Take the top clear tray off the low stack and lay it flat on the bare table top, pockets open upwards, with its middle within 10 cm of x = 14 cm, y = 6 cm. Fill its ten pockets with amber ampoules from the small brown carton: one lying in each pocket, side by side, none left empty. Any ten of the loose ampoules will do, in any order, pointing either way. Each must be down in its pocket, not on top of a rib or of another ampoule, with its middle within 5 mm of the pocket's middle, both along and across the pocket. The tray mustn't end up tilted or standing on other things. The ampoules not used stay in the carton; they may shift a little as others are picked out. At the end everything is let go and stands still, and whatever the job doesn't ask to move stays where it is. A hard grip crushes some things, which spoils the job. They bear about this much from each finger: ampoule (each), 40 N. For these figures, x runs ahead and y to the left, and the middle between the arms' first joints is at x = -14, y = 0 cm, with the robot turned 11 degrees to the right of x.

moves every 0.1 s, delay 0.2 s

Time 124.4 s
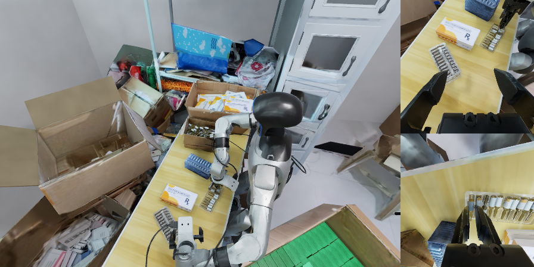C548 R516730367509599508453511413009e519663404 L482706312499569572600498503082e527663285

hold
hold
R500500500500500500509
R500500500500500500509
R500500500500500500506
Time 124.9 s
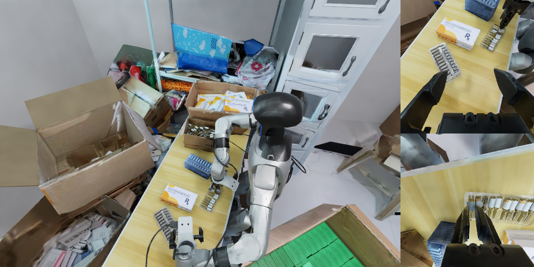C548 R516730367509599508453511412010e519663404 L482706312499569572600498503082e527663285

hold
hold
hold
R500494500
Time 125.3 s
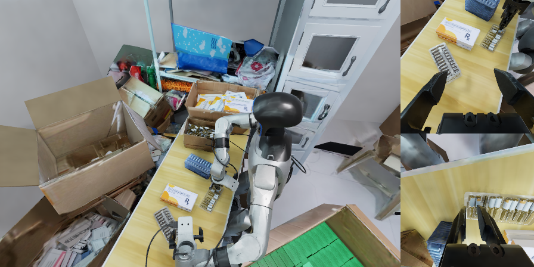C548 R516730367509599508453511412017e519663404 L482706312499569572600498503082e527663285

R500488500
R497474497496501498500
R492464495493502496500
R482463488488502491500
R475467481484500488500
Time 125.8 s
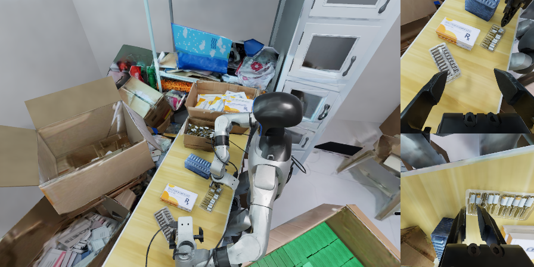C548 R515725367509599507453510412017e519660405 L482706312499569572600498503082e527663285

R472476481485501490500
R474483484488501493500
R484490489493501497500
R491493495496501499500
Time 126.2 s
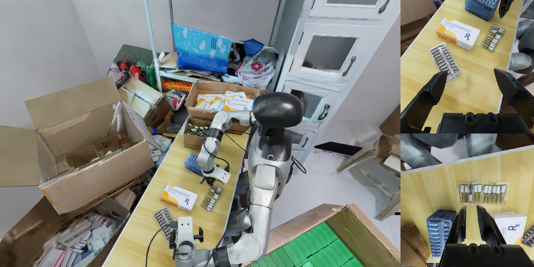C548 R508716364520598494453504412017e518657407 L482706312499569572600498503082e527663285

R496494498
R497495498
R497495499
R497495498
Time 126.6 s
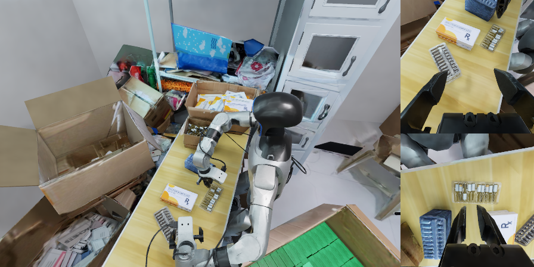C548 R505715361523597489453501412017e518657405 L482706312499569572600498503082e527663285

R498497499
R499498499
hold
hold
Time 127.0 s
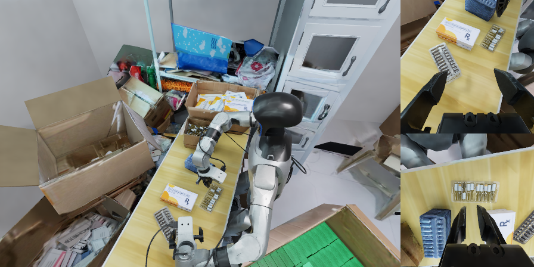C548 R505714361523597488453500412017e517657405 L482706312499569572600498503082e527663285

hold
hold
hold
hold
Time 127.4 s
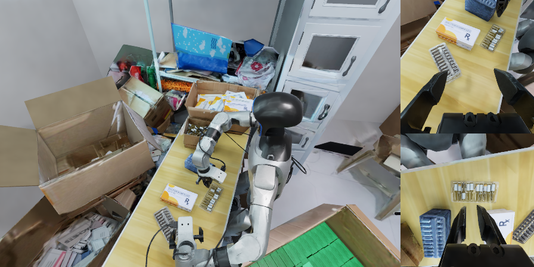C548 R505714361522597487453500412017e517657405 L482706312499569572600498503082e527663285

hold
hold
hold
hold
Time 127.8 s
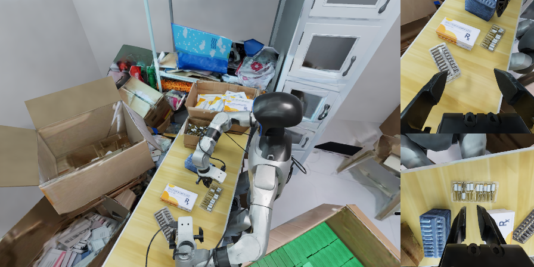C548 R505714361522597488453500412017e517657405 L482706312499569572600498503082e527663285

hold
hold
hold
hold
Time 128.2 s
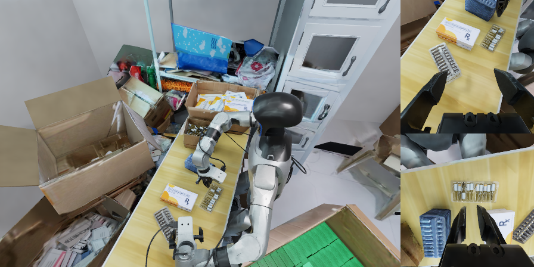C548 R505714361522597488453500412017e517657405 L482706312499569572600498503082e527663285

done
